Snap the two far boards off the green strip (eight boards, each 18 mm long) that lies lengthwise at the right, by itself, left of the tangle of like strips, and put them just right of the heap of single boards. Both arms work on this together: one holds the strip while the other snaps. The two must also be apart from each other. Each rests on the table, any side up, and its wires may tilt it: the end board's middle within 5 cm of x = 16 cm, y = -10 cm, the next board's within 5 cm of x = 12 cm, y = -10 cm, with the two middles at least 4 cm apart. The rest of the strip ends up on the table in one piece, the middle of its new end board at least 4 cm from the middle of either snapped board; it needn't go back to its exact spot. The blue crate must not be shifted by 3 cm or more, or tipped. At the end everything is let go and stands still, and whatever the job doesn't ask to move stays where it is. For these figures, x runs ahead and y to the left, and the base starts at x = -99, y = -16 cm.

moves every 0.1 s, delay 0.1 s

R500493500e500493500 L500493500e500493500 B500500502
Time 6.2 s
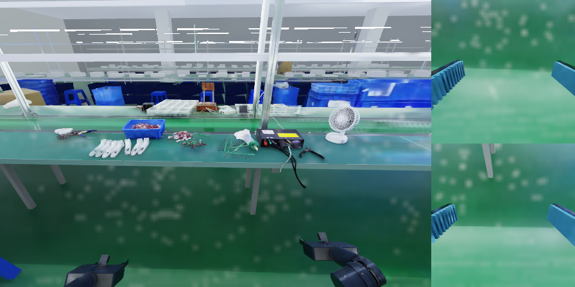C527 R604684375501567574600500499092e611641249 L391696358495568573600504503092e391644232 E500526

R499488498e500486499 L501485501e499486500
R499485498e500482498 L501481500e499482500
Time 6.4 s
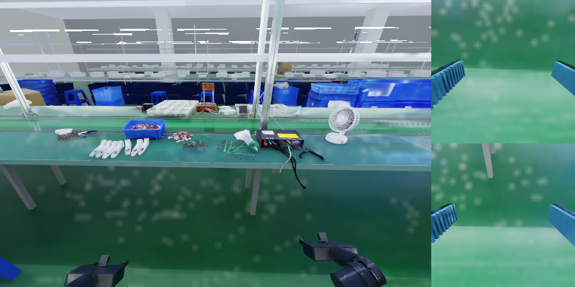C527 R604684375501567574600500499092e611641249 L391696358495569573600504503092e391644232 E500526

R499484499e500482499 L500481500e500482500
R499484499e500482499 L500482500e500482500
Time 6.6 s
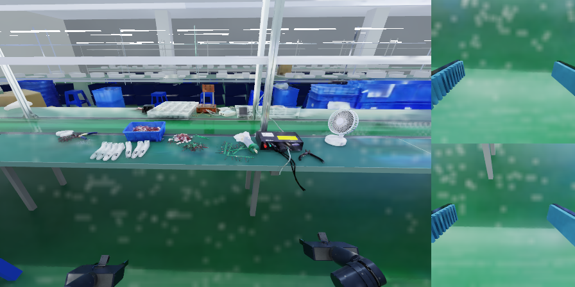C527 R604683375501567574600500499092e611641249 L391696358495569573600504503092e391644232 E500526

R499484499e500482499 L501482501e499482500
R500484498e500482499 L501481501e499482501
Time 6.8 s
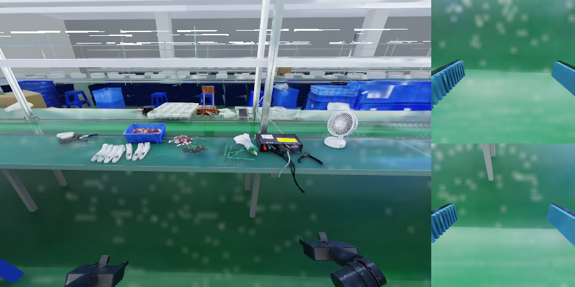C527 R604684375501567574600500499092e611641249 L391697358495569573600504503092e391644232 E500526

R500483498e500482499 L500481500e500482500
R499483499e500482499 L500481500e500482500
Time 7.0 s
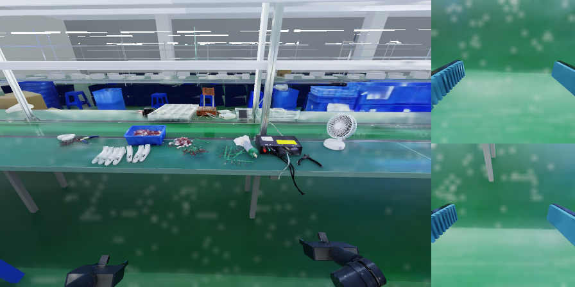C527 R604684375501567574600500499092e611641249 L391697358495569573600504503092e391644232 E500526

R499484499e500482499 L501481500e499482500
R499484499e500482499 L501481501e499482500
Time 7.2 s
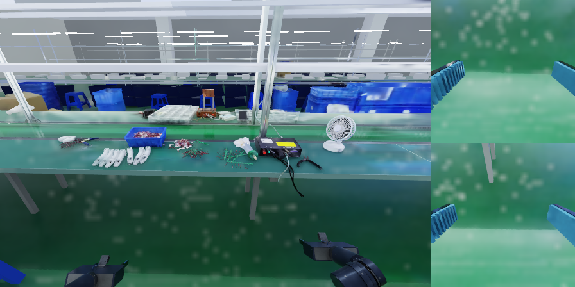C527 R604683375501567574600500499092e611641249 L391697358495569573600504503092e391644232 E500526

R500484499e500482499 L500481501e500482500
R500484498e500482499 L500482500e500482500
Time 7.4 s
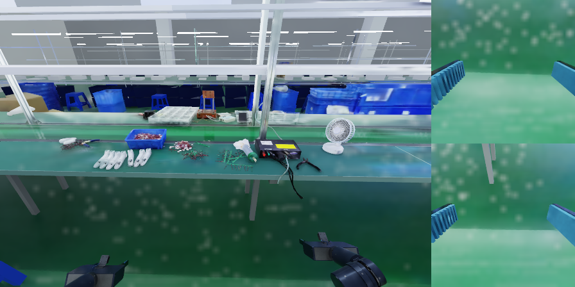C527 R604683375501567574600500499092e611641249 L391697358495569573600504503092e391644232 E500526

R499484498e500483499 L501482500e499482500
R499483499e500482499 L501481500e499482500
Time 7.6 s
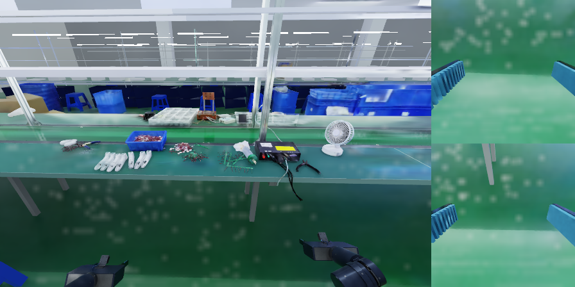C527 R604683375501567574600500499092e611641249 L391697358495569573600504503092e391644232 E500526

R499483499e500482500 L500481500e500482500
R499484499e500482499 L500482501e500482500
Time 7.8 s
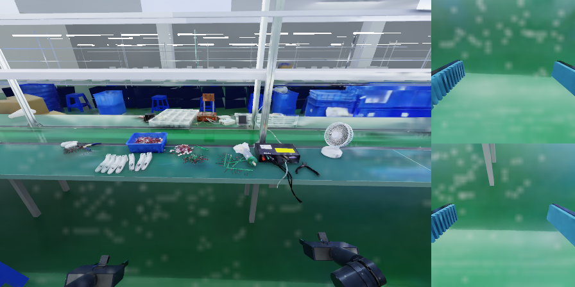C527 R604684375501567574600500499092e611641249 L391697358495569573600504503092e391644232 E500526

R500484499e500482499 L501482501e499482501
R500484499e500482499 L501481500e499482500
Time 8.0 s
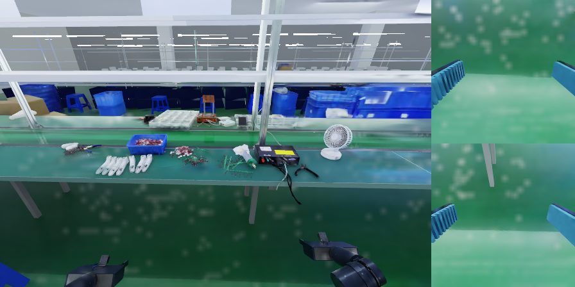C527 R604683375501567574600500499092e611641249 L391697358495569572600504503092e391644232 E500526

R499484499e500482499 L500481500e500482500
R499484498e500482499 L500481500e500482500
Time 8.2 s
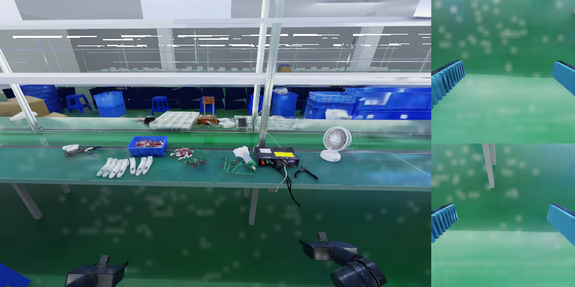C527 R604684375501567574600500499092e611641249 L391697358495569572600504503092e391644232 E500526

R499483498e500483499 L501481501e500482500
R499483499e500483499 L501481501e499482500
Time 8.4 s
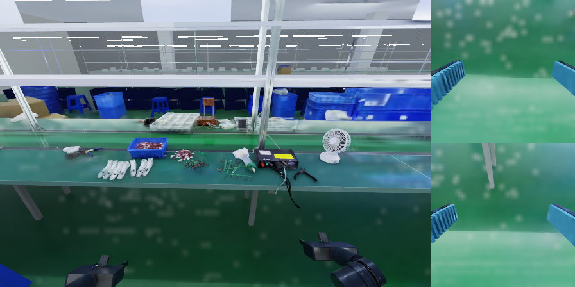C527 R604683375501567574600500499092e611641249 L391697358495569572600504503092e391644232 E500526

R500484499e500482500 L500482500e499482500
R500484499e501482499 L500482500e500482500
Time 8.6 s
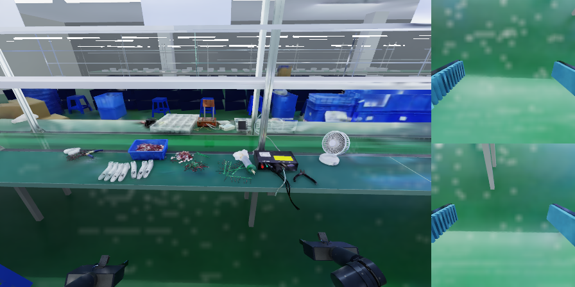C527 R604683375501567574600500499092e611641249 L391697358495569572600504503092e391644232 E500526

R499484499e500482499 L500481500e500482500
R499484498e500482499 L500481500e499482500
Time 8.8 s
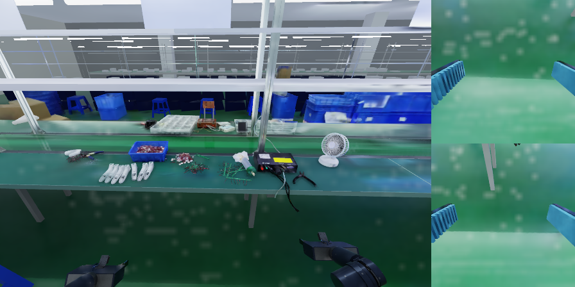C527 R604683375501567574600500499092e611641249 L391697358495569572600504503092e391644232 E500526

R499483499e500482499 L500481501e499482500
R500484499e500483499 L501482501e500483500
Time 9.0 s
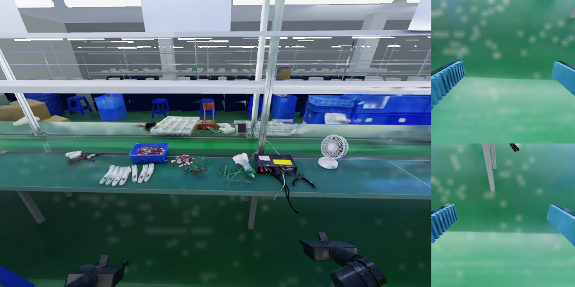C527 R604683375501567574600500499092e611641249 L391697358495569573600504503092e391644232 E500526

R500492499e500490499 L501489500e500490500
R499499498e500497499 L500496500e499496500
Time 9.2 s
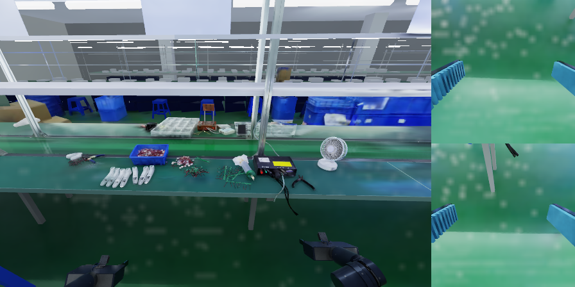C527 R604683375501567574600500499092e611642249 L391696358495569573600504503092e391645232 E500526

R499501498e500500499 Le499499500
Re500499499 Le500499500
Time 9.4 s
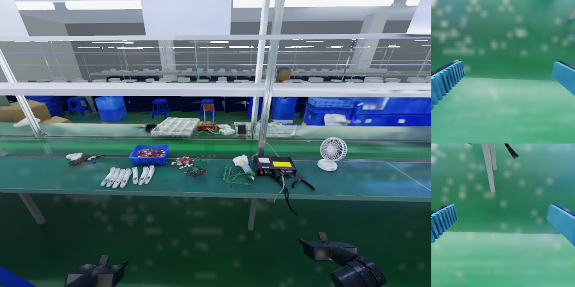C527 R604683375501567574600500499092e611641249 L391696358495569573600504503092e391644232 E500526

Re500499499 Le500499500
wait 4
E500599
E500599
